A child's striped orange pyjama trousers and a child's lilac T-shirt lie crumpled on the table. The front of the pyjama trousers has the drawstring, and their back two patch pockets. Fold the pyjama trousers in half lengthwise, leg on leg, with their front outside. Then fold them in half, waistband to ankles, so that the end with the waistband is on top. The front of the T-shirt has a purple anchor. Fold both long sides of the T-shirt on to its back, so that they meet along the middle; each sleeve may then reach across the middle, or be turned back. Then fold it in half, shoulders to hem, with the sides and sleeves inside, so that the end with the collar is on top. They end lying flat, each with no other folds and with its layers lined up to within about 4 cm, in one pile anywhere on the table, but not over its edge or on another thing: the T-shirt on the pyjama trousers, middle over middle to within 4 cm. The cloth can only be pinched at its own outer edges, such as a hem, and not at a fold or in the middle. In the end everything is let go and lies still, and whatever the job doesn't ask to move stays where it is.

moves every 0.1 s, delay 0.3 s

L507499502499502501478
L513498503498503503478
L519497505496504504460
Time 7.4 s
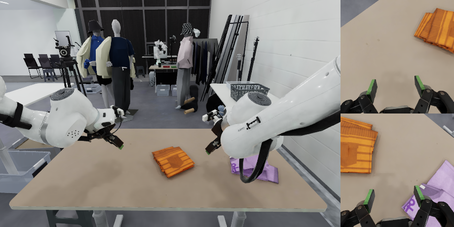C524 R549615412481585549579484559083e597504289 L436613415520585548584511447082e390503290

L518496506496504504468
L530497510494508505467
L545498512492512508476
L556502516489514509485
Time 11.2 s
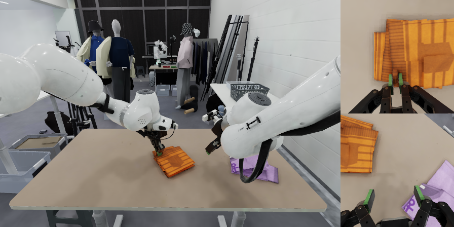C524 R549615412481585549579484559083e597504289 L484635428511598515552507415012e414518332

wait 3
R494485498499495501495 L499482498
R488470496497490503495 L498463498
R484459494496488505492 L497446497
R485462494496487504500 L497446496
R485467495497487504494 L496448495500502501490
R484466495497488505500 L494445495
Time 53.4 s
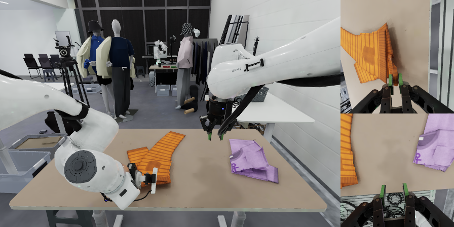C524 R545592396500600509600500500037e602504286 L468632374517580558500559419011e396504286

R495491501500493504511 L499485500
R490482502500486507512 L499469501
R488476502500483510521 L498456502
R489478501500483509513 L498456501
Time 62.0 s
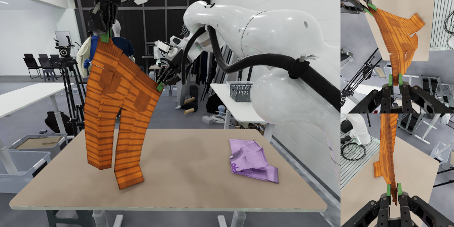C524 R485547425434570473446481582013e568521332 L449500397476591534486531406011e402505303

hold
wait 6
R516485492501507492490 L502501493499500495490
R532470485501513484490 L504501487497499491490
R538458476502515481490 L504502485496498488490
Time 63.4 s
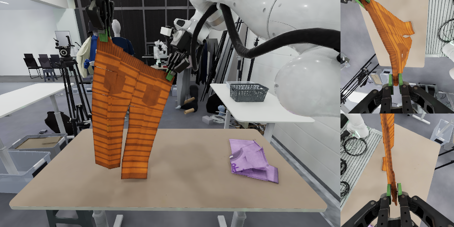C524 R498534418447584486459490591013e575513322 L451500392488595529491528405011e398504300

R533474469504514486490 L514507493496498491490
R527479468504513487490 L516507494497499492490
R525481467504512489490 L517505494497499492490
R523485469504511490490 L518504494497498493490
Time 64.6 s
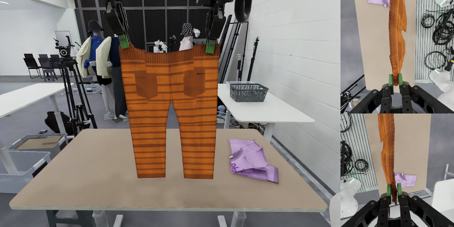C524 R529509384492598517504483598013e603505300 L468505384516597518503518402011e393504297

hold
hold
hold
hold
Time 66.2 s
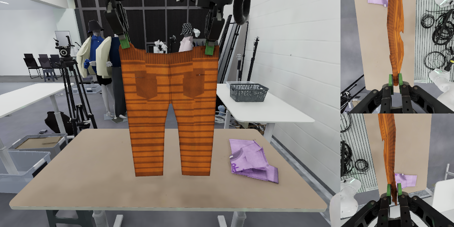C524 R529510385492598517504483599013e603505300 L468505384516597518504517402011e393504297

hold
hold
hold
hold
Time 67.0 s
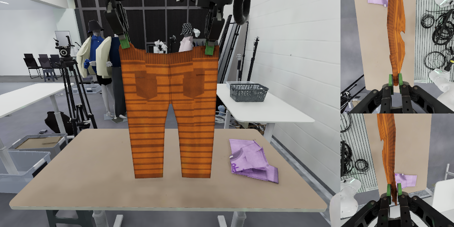C524 R529510385492598517504483599013e603505300 L468505384516597518504517402011e393504297

hold
hold
hold
hold
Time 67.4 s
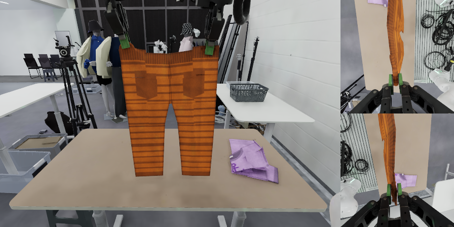C524 R529510385492598517504483599013e603505300 L468505384516597518504517402011e393504297

hold
hold
hold
hold
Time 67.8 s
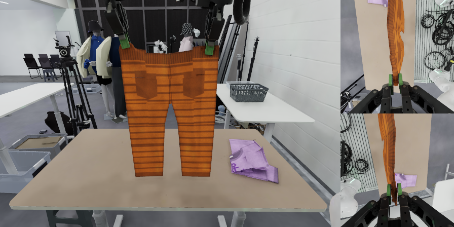C524 R529510385492598517504483599013e603505300 L468505384516597518504517402011e393504296

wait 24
R500500473495500500490 L500500473495500499490
R499500445489500500490 L500500447489500499490
R500499418488500501490 L498499421488500499490
R501500412490500501490 L498499414490500500490
R501517437495500500490 L500516438495500500490
R500530468 L500530469
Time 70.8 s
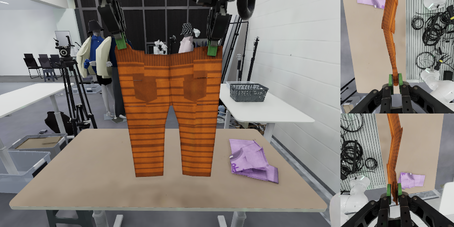C524 R529509369492599506503494600013e606505298 L469505369517598508503507400011e390504293

R498545498 L501544499
R500545505 L501545505
R501544523 L500543523
R501545537 L499544537
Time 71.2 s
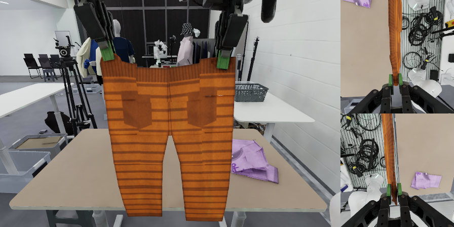C524 R529517347492600499503501600013e618507292 L468512347517599501503500400011e381505282

R500546558 L500545559
R499546569 L501545570
R499552575 L501551576
R498559572 L501558572
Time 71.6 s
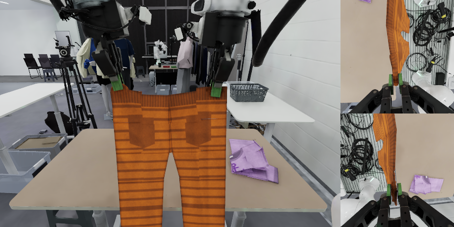C524 R529536359492600499503501600013e622508291 L468531359517598501504500400011e378505280

R497562568 L502560569
R497560568 L502559570
R497560569 L503559572
R496560569500499501490 L503559573
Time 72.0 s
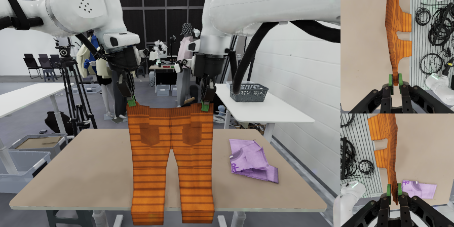C524 R530559389492600500504501600013e610506298 L468554389517599501504500400011e387504292

R496560569 L503558574500501500490
R496559568500498500490 L504557575
R496558567 L504557576500502499490
R495558567 L504557577
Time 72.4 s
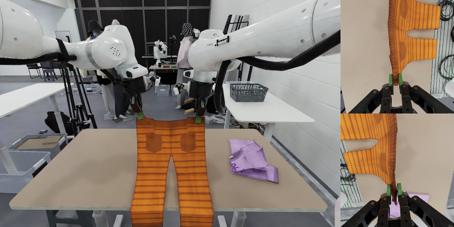C524 R529585419492600500503501600013e588508311 L468581420517599501504500400011e401508312

R496552565 L503551577
R496545563 L505544576
R495529549500499501490 L506529564505501501490
R496519539 L504519555510502501490
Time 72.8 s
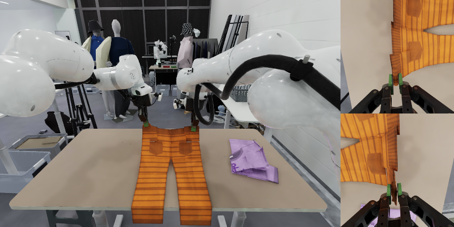C524 R529611447492600500502500600013e564523331 L468607452518598501502500400011e415523338

R497508522500499501490 L505508539512501500490
R497505512 L503505530512501500490
R498502504 L501502516507501501490
R498499501 L501501503
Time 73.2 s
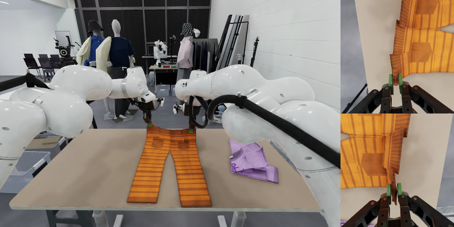C524 R528625466492600500501500600013e560541349 L469620478518598509501509400011e420544356

R498498499 L502498498
L501498500
hold
hold
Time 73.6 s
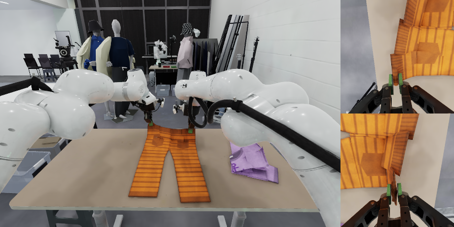C524 R528626469491600500500500600013e561545352 L469621483518597517500517401011e420546357

hold
hold
hold
hold
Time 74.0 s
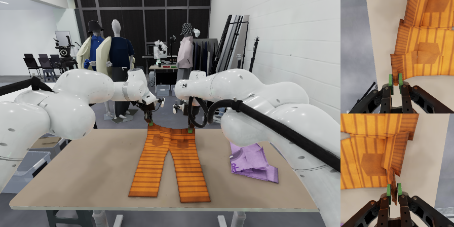C524 R528625468491600500500500600013e561545352 L469621483517597517500517402011e421546357

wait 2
R500501506502499500490
R500500511504499500490
R500501514505500500490
R501501514505500500490
R501501509
R500501504
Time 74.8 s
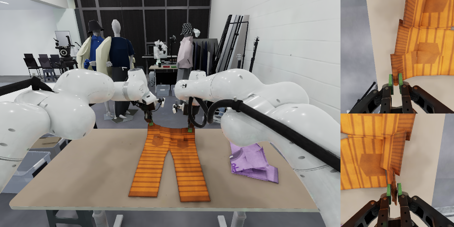C524 R527625471491600503500497600013e560545352 L469621483517597517500517402011e421546357

hold
hold
hold
hold
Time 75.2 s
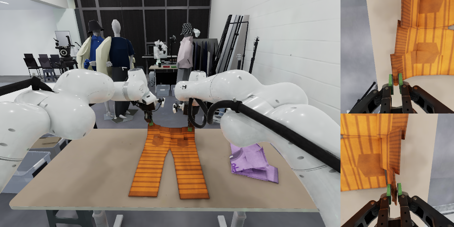C524 R528625473491599507500493600013e560545352 L469621483517597517500517402011e421546357

hold
hold
hold
hold
R500500500500500500518 L500500500500500499519
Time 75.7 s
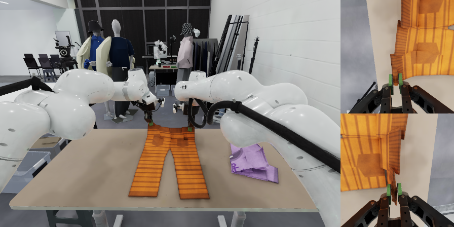C524 R528625474491599507500493600013e560546352 L469621483517597517500517402011e421546357

R500500500500500500518 L500500500500500500519
R500500500500500500518 L500500500500500500518
R500500500499500500510 L501501500500500500510
hold
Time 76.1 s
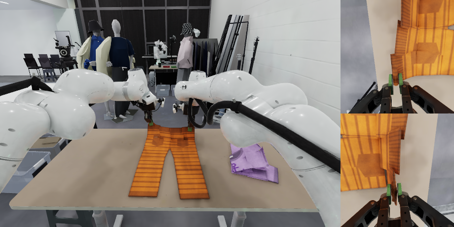C524 R528625474491599507500493600013e560546352 L469621483517597517500517402012e421546357

hold
hold
hold
hold
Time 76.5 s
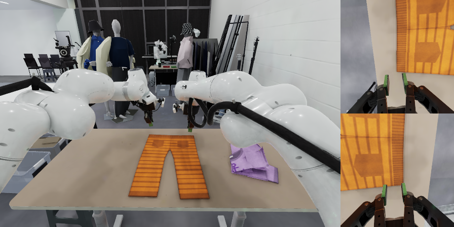C524 R528625474491599506500494600031e561547353 L469621483517597517500517402030e421546357

hold
hold
hold
R500503511506500500500 L499495500
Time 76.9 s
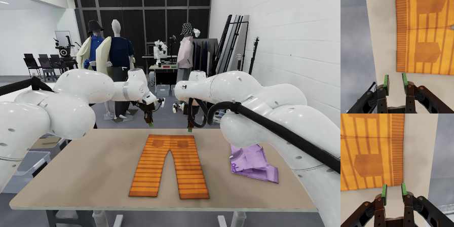C524 R528625474491599506500494600031e560547353 L469621483517597517500517402030e421546357

R500505522512500500500 L498491499
R501491519512500499500 L496482496500500500506
R501473509508500499500 L495476494499499500506
R503463479502510501506 L509478489499489498505
R506471454498520503506 L523484487500480497500
R505486436496524502505 L536494484501475496500
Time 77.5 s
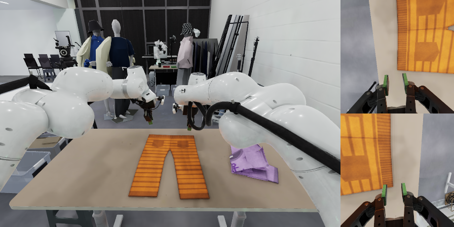C524 R527624481491598520500480598031e559544350 L469616483517597518500518402034e421544356

R505492436497526503500 L537498485500472495500
R508498437497527502500 L534501486500471494500
R508498437498527503500 L535501487501471494500
R506499436498528502500 L537503486501472494500
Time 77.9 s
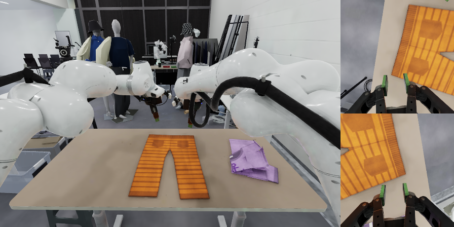C524 R528612463493598520530483594037e561527335 L480610478517596523532516407036e425540351

R507502437498528502500 L536504486501472493500
R507504438499527502500 L535507488501472492500
R507504442499525502500 L536509488501472492500
R506503464500515501500 L520505493501484496500
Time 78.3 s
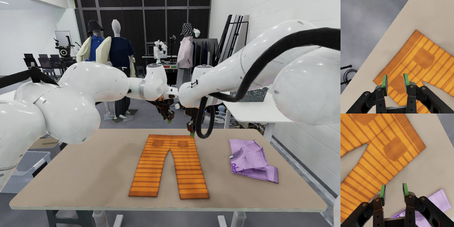C524 R531612436496598517567490573037e571513317 L497610472515594530570511429036e433539345

R505504466500516501500 L520505494501485495500
R503504479500513500500 L509503499500488495500
R503506460500515500500 L523509492501485495500
R506508454499522502500 L530511490501478492500
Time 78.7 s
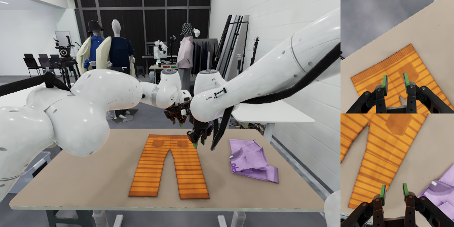C524 R533614415498599516587494549037e592506309 L510613467514592536590504456036e440543341

R507512441499523501500 L537513488501478492500
R507512450500517501500 L532514490501484494500
R507512458501511500500 L524512494501489496500
R504512460501508500500 L522511493500492496500
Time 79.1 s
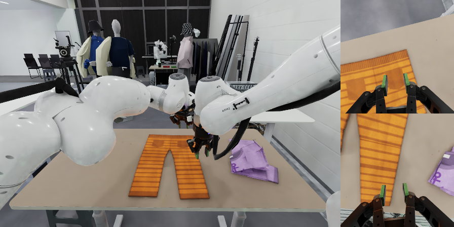C524 R534618397501599514597496523037e604506305 L521617463513590541598494482036e445546339

R504512461501507500500 L524512492500493497500
R503506479501504500500 L514507496500496499500
R502500497 L503501500
R502497506 L496497502
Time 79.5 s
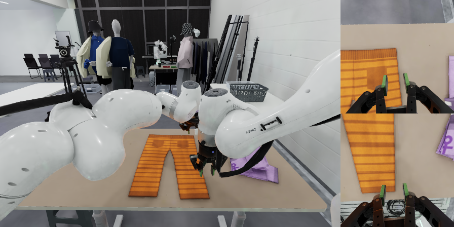C524 R536624378502599513600497506037e615506299 L532623460512589543599487498036e450554338

R501499503 L497499500
hold
R501500502
hold
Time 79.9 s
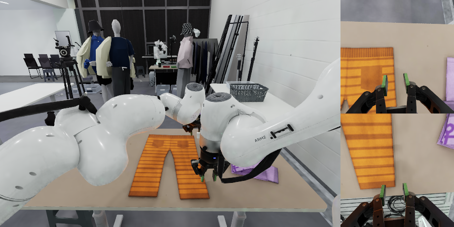C524 R536624374502599514600497504037e617507297 L535624459512589544599487500036e452557338

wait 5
R500514500 L500513500
R500528500 L500528500
R498533500 L502533501
R498526501500501501500 L503527501
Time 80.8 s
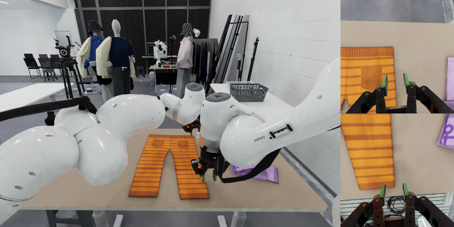C524 R537625375503599514600497504037e617507297 L535624459512589544599487500036e452557338

R499516501 L502515500
R499514500 L501511501
R498509499 L501509501
R498506499 L501507501
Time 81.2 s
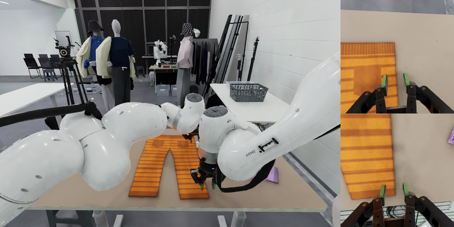C524 R537636375503599514600496503037e608505300 L535636459511589544599487500036e453561339

R499502499 L501503501
R499502499
R499501498500500501464 L501501501500499499464
R499501498500500501464 L501501500500499499464
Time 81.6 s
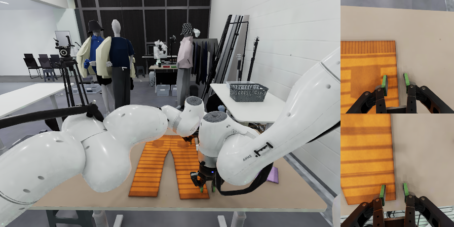C524 R537640375503599514600496503037e604505302 L535639459511589544599487500036e453562339

R500501498500500500466 L501502500500500500467
R501502498499500500475 L501502500500500500476
R501502498499501500483 L499502500500500500485
R499502499500501500488 L499501500500500500488
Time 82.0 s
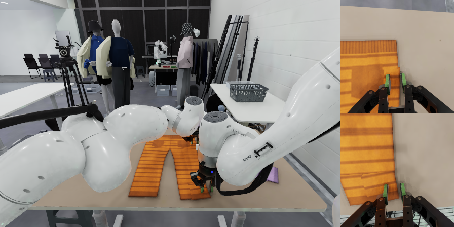C524 R536639375502599514600497503022e604505302 L535639459512589544599487501020e453562339

R499502500500500500488 L499501500500500500488
R499502500500500500488 L499501500500500500488
R499502500
R499502500
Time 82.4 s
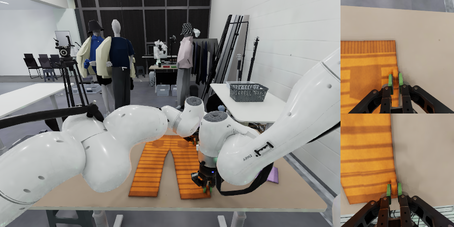C524 R537639375503599514600497503013e605505302 L535639459512589544599486501012e453562339

R499502500
R499502500
R499502500
R499502500
R499502500
R499502500
R499502500
R499502500
R500502500
R500502500
R499502500
R499502500
R499502500
R500502500
R500502500
R497487501 L497483501
R495473501 L495465502
R490460501 L490450503
R488460499 L487450501
R478463500 L479457501500500499490
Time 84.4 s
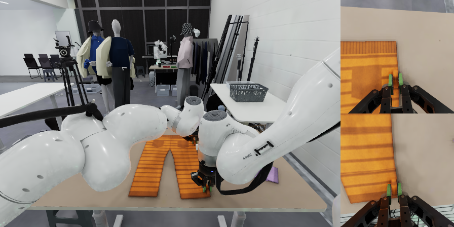C524 R536637375503599514600497503012e606505301 L534636460512589544599486501012e453560339

R471462499 L473458501500500498490
R464464499 L465460500501500496490
R462469500 L462465500501500496490
R457478501 L457475499501500496490
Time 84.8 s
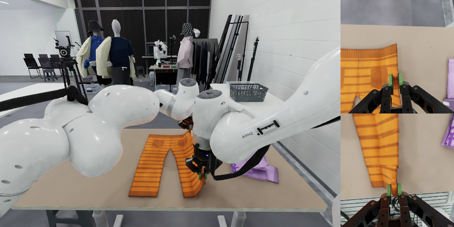C524 R529620375503599514600497503012e611506298 L527618460512589543599486501012e448548337

R454483501 L455479501501500495490
R453489501500500499490 L454487501501500493490
R454493501 L453494501500501492490
R456500500 L456504501501501492490
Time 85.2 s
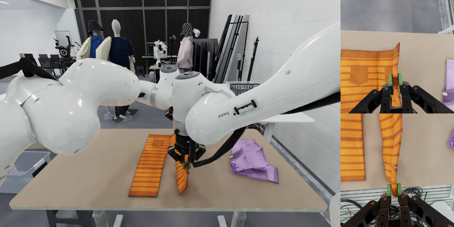C524 R515609375503599514600497503012e605505299 L512606461516589543598482501012e440534332

R457504500500501499490 L458509501501500492490
R460508501 L463516501501500492490
R461510501 L466517501501500491490
R465512501 L468519503501500492490
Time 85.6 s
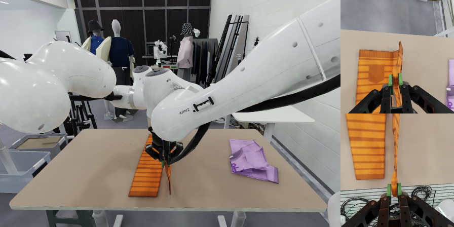C524 R496607375504599514600496503012e588505302 L491604461524587543596473501012e427522329

R467512501 L471520502501500493490
R468514500500500500490 L478520503501500493490
R470515501 L481519503501500494490
R474515501 L486518503501500496490
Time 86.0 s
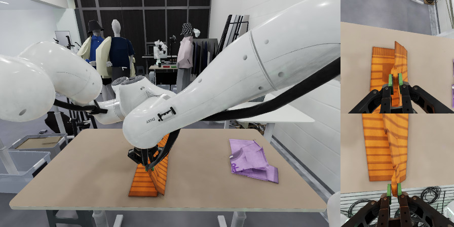C524 R479613375505599514600494503012e571509304 L474615461534584543592462501012e419519331

R477514501 L490516504501500497490
R480514500 L493514504502500497490
R479515500 L492515504502499497490
R487509500 L495507504
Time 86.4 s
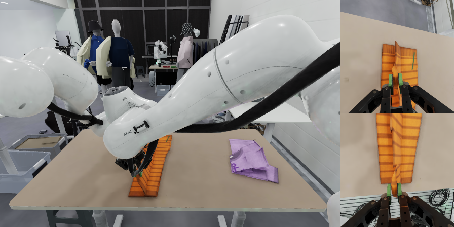C524 R468620375506599514600493503012e560514306 L466625460539581543590456501012e415520334

R496509499 L498504502
R502509499 L499502501
R501508498 L498502502
R500508497 L498502502
